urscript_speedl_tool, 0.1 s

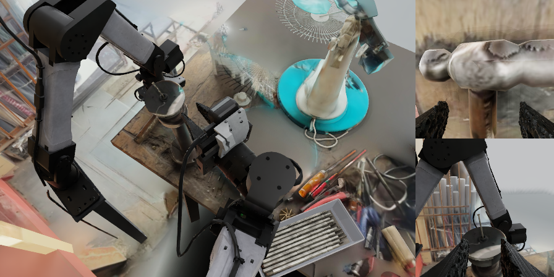R -24 431 268, -64 -4 77, 77 -4 63, 30. L -146 793 512, 1 100 1, 80 0 -59, 63. Camera 822, 0 89 46, 100 0 0

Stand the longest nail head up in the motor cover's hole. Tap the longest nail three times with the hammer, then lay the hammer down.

speedl(in_tool([0.000, 0.000, 0.000, 0.00, 0.00, 0.00]), a=5) # right
rq_move(174) # right
speedl(in_tool([0.041, 0.000, -0.014, 0.01, 0.14, -0.01]), a=5) # left
rq_move(49) # left
